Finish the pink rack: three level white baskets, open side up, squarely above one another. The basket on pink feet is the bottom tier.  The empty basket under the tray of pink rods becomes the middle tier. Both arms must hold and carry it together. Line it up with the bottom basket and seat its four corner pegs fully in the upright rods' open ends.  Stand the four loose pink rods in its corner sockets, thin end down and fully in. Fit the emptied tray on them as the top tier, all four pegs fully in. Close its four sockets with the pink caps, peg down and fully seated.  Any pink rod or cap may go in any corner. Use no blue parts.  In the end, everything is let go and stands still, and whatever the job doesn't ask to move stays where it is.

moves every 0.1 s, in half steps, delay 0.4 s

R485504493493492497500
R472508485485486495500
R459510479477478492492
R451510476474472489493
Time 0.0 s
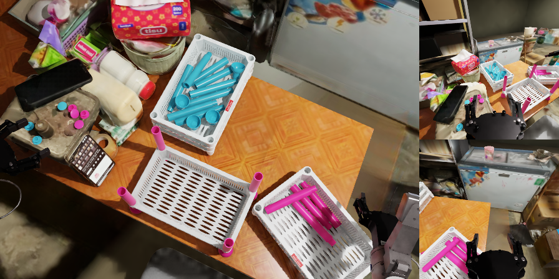C569 R595712296525559577595500470070e554703175 L421677318573526563565500424070e394677198

R450508475474470489490
R451512472471472487494e698386492
R448518464463470484492e693370518
R444524453458466481494e675362539
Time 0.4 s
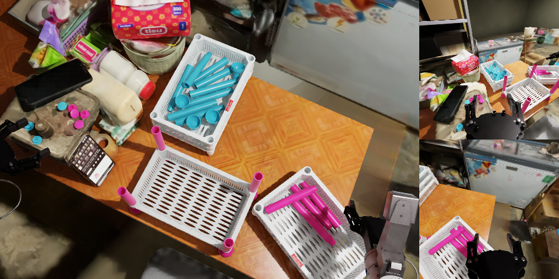C569 R588715292518567572598494481066e562700174 L421677318573526563565500424070e394677198

R448526449456464480492e648364557
R457522450459464479494e613372570
R465512465468468479492e578394576
R464504477474470484494
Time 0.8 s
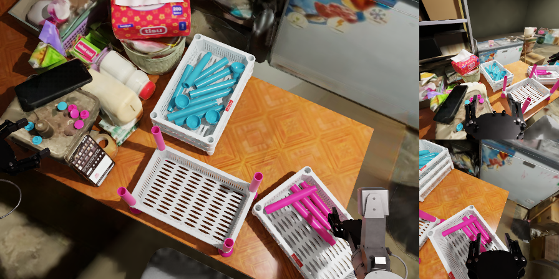C569 R577716289509576565599489499056e586687173 L421677318573526563565500424070e394677198

R460504482475472487492
R460504482475472487494
R459504484477472488492
R468502488482476487494
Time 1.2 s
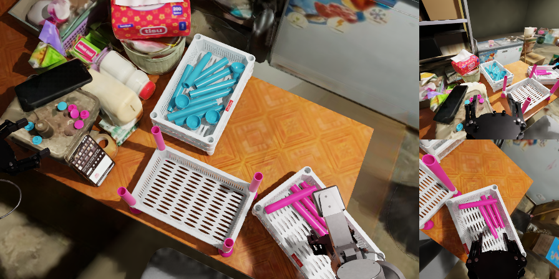C569 R565721280504590543595483526047e606666186 L421677318573526563565500424070e394677198

R475502493485482489500
R482508496490486493500
R487512499494490495500
R491514496493492497500e494474532
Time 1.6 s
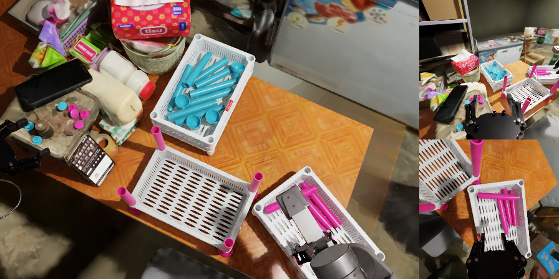C569 R556724274503596527587484547038e610653202 L421677318573526563565500424070e394677198

R491512496493494497500e494470532
R496508500495494496500
R494508499495494498500
R492510499495494498500e492474527
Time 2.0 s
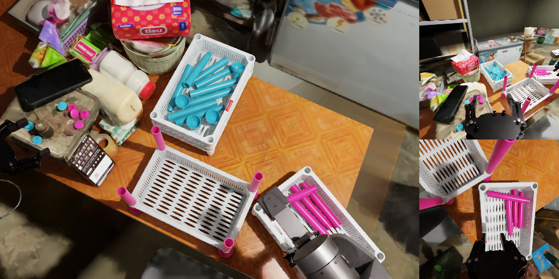C569 R552726273505598519582485556036e609647211 L421677318573526563565500424070e394677198

R492510499e491466529
hold
hold
hold
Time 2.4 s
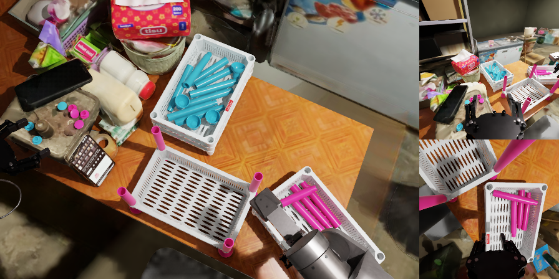C569 R550728272505599515579487559036e608643216 L421677318573526563565500424070e394677198

hold
hold
R500512500
R501524498
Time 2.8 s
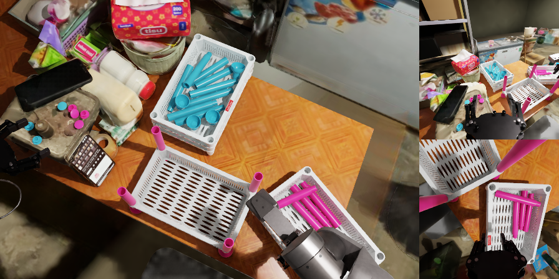C569 R549729272506599515578486561036e607640219 L421677318573526563565500424070e394677198

R499534493e493492515
R498536490497502501500e491484520
R504530495
R503530497
R500524496
R499518493e491480520
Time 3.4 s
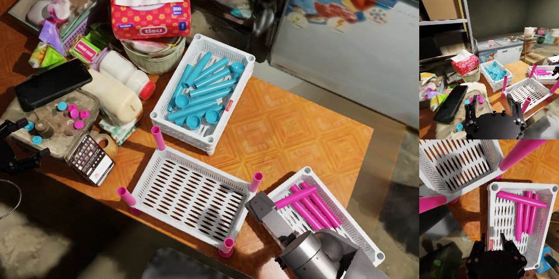C569 R549734271505599515579487560036e607640220 L421677318573526563565500424070e394677198

R499508497500502500465e492476518
R505500502500500496465
R503498503501500498477
R500500500500500500490
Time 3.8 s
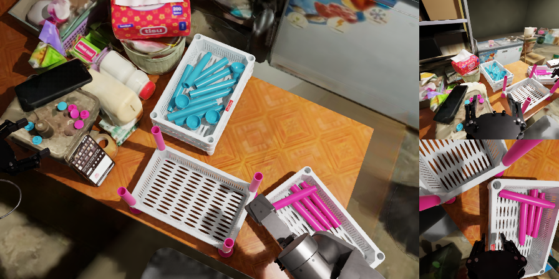C569 R549739271506599514579487560036e606640222 L421677318573526563565500424070e394677198

R501500498500500500490
R501500498500500500489
R501484498
R501468498
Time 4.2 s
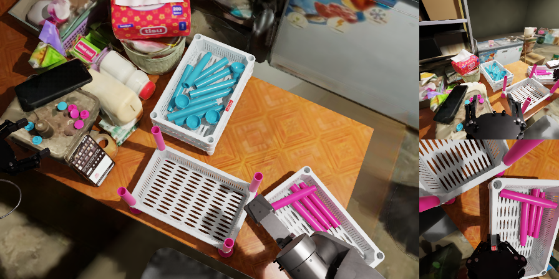C569 R549739271507599515579486559012e605637224 L421677318573526563565500424070e394677198

R502458501
R502454505e499452502
R502454505e497446503
R504454506
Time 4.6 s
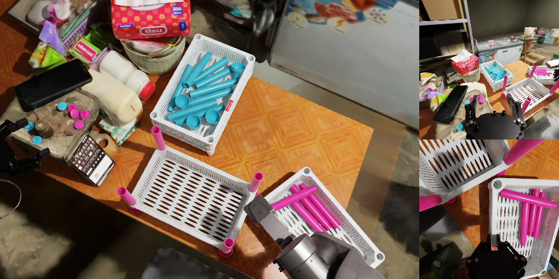C569 R549738270506599514579487560012e605636224 L421677318573526563565500424070e394677198

R502472505
R501490503
hold
hold
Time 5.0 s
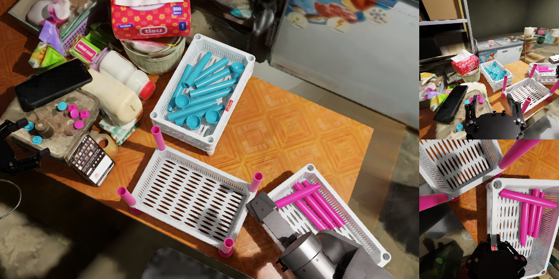C569 R549729270506599514579487559012e605629224 L421677318573526563565500424070e394677198

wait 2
R523494523500506500490
R542490543500510500490
R537490540503510499490
R529494543503504499490e490474513
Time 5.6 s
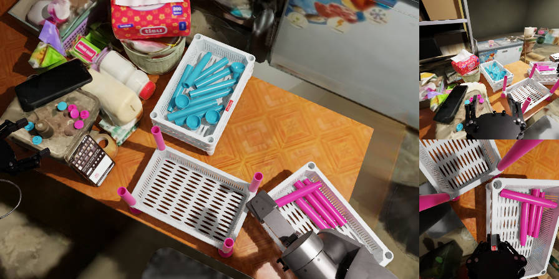C569 R549727270507599514579486560012e605627223 L421677318573526563565500424070e394677198

R528496556501498498490e483468523
R540492573502496496490
R526494549
R516498549501492498490
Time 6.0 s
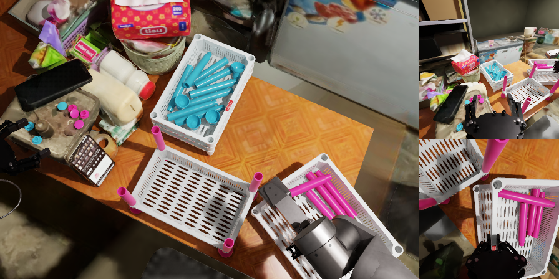C569 R554726276507599514582487556012e605626223 L421677318573526563565500424070e394677198

R507502562501484498490e467472540
R510502577503482499490e459466547
R514500552502488496490
R514500552502488496490
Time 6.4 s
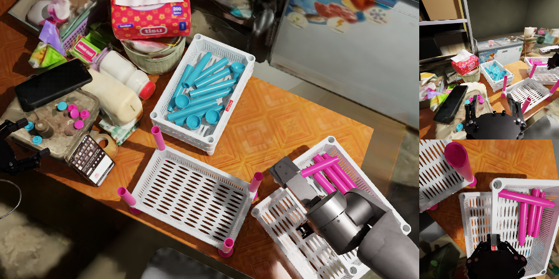C569 R560725287507599514580486558012e602622227 L421677318573526563565500424070e394677198

R509504563500482500490
R513502578501480498490
R512500551502488496490
R509502552502488496490
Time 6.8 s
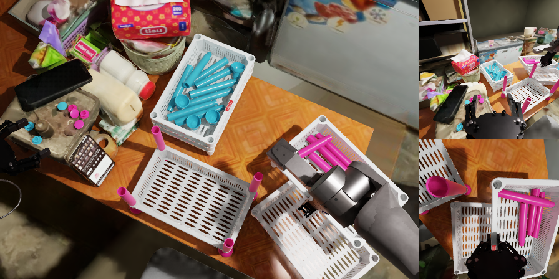C569 R561726299505599516573486566012e597618234 L421677318573526563565500424070e394677198

R509506563500482500490e474522530
R513508578501480498490e469534534
R505508548500490500490
R501524542500490500490
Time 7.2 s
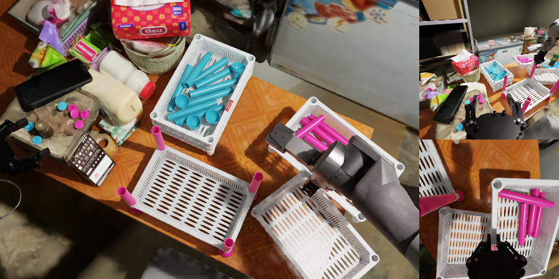C569 R562726311504599517565485574012e591618240 L421677318573526563565500424070e394677198

R503542547500486500490
R508550550499486497490
R504536530498492499490e479552517
R502536516e495550506
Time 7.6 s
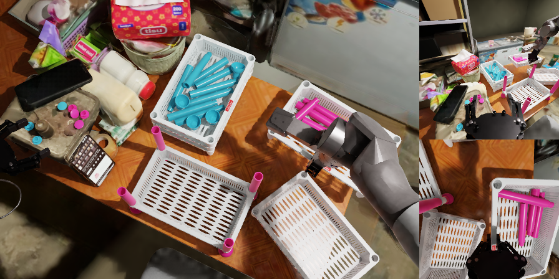C569 R564727323502598517556485581012e585622245 L421677318573526563565500424070e394677198

R497540507
R499540502
R495532502500498500490
R497526503
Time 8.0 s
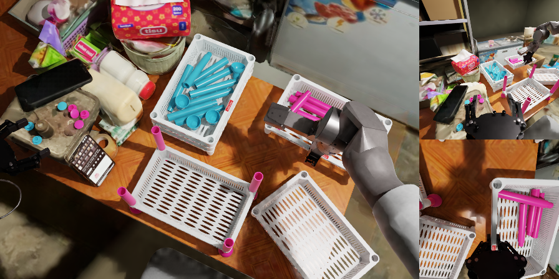C569 R565735331502598517549484585012e579630250 L421677318573526563565500424070e394677198

R499522502
R502518501e499524497
R502516501e501524498
R496518500
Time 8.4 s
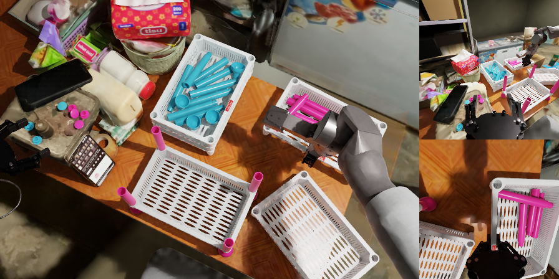C569 R565741331501598517550485585012e578636251 L421677318573526563565500424070e394677198

R500518500
R499510502
R497504501500498500523
R497502501500498500523
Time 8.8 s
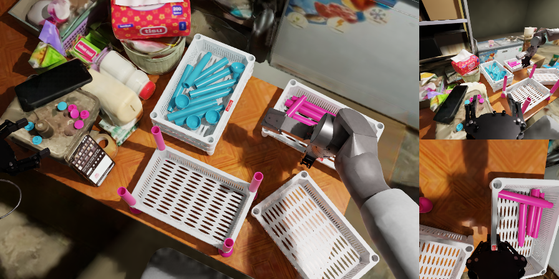C569 R565745332501598517549484586012e578640251 L421677318573526563565500424070e394677198

R498502499500498500519
hold
hold
hold
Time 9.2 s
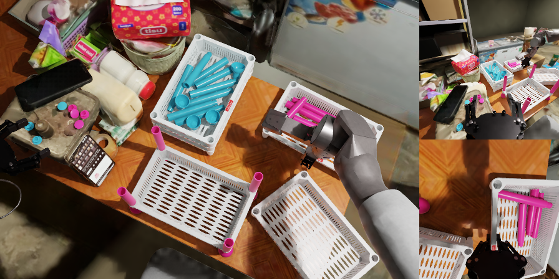C569 R566746332501598518549484585022e577641251 L421677318573526563565500424070e394677198

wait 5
R499484497
R499466497
R507444490499504502500
R512432483499506506500
R523450464497512516500
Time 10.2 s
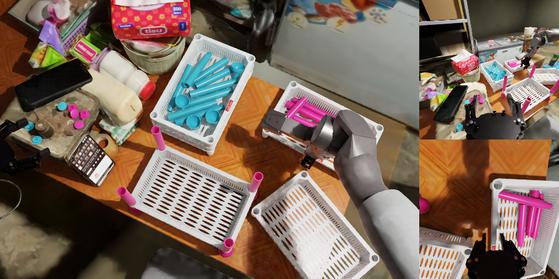C569 R565746332501598517549484586033e578641251 L421677318573526563565500424070e394677198

R533474447496518524500
R529492458496514518500
R527494459496512520500e549510454
R523492449495514526500e554512443
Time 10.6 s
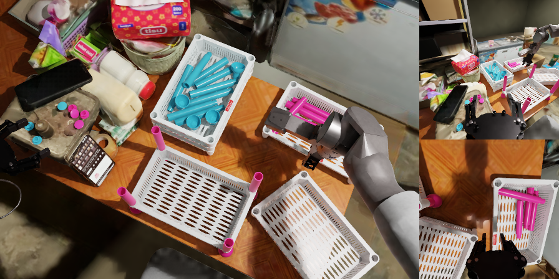C569 R566737328498599516551487585033e583635248 L421677318573526563565500424070e394677198

R528498458496514518500
R526498457496514518500
R524494447495516526500
R529498458494514517500
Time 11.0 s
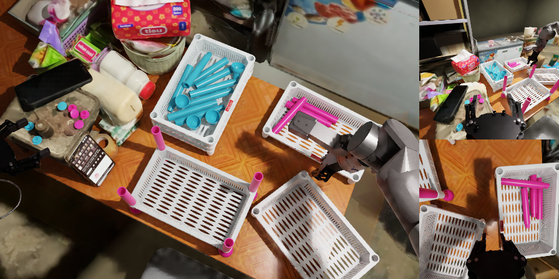C569 R571735319485598513560499580033e593634239 L421677318573526563565500424070e394677198

R528500458494514517500
R524496447496516524500
R530500457496516518500
R525498463495512515500
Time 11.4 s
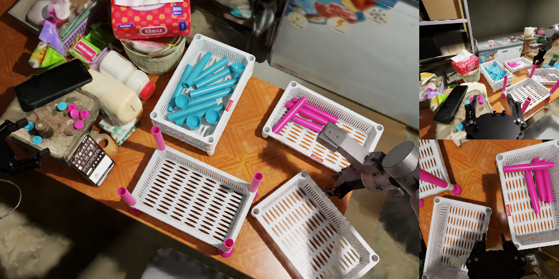C569 R577735309472595512567510574033e602635229 L421677318573526563565500424070e394677198

R515496465496510518500
R525498463497512516500e519516458
R519498471497510512500e513516466
R512504479498510510500
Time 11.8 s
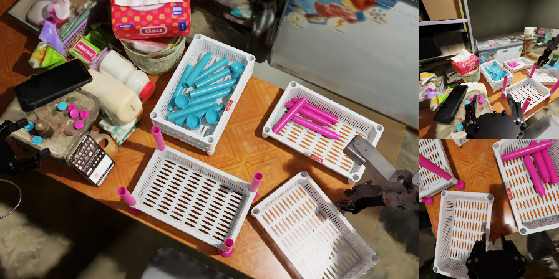C569 R581734300461591512571522567033e607636220 L421677318573526563565500424070e394677198

R507508484498508510500
R505508485499506508500
R506506487499506506500
R505506489499506506500
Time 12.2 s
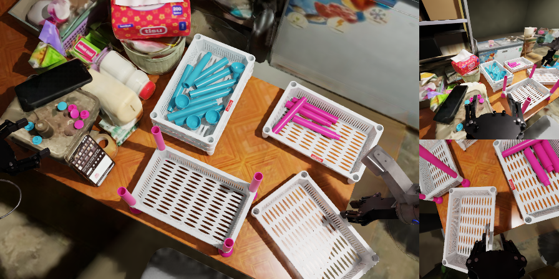C569 R584734294453587512572530562033e609638214 L421677318573526563565500424070e394677198

R503506488499504506500
R505504489498504505500
R505502494498504505500
hold
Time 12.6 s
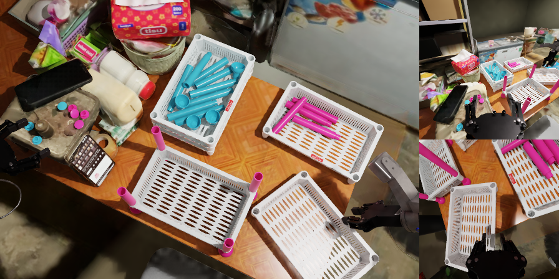C569 R585736290449585513573535559033e610640212 L421677318573526563565500424070e394677198

hold
hold
hold
hold
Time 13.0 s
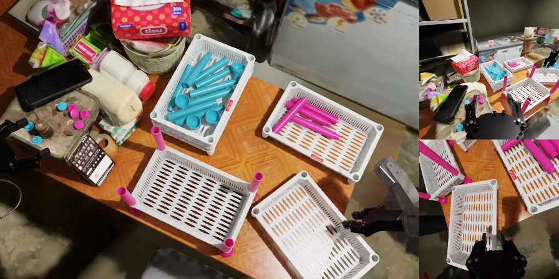C569 R585737288446583513573538557033e610641211 L421677318573526563565500424070e394677198

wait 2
L504502502501500498500e501504503
L516506507499502493500e505512509
L536512514498506484500e509526519
L555516520497510477500e515538531
L576518525497514472500e521548542
L599516529497518468500e527554553
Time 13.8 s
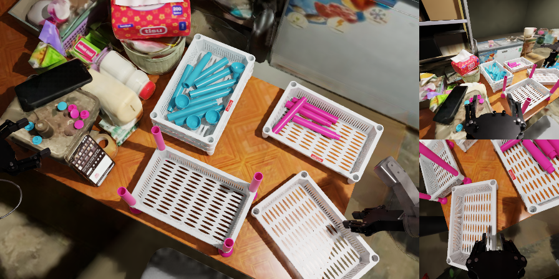C569 R585737289446583513573538557033e610641211 L422677319574526563565500424070e394678199

L622510530497524463500e532558565
L641502528497530463500e536558575
L661492522497534463500e541556584
L676480513498540466500e547550591
